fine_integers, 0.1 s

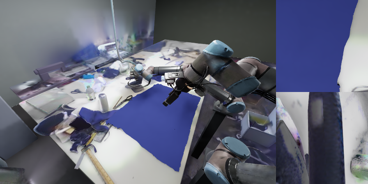R 954 -159 126, 50 -50 -71, 51 -50 70, 53. L 374 377 404, 46 3 -89, -2 100 2, 87. Camera 250 837 779, 45 -68 -58, -83 -55 0
95391,-15882,12619,22078,9221,3746,5274,37386,37677,40380,-263,26671,311,8701

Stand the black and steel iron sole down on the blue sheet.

95635,-16020,12384,22080,9242,3770,1092,37386,37677,40380,-263,26671,311,8702
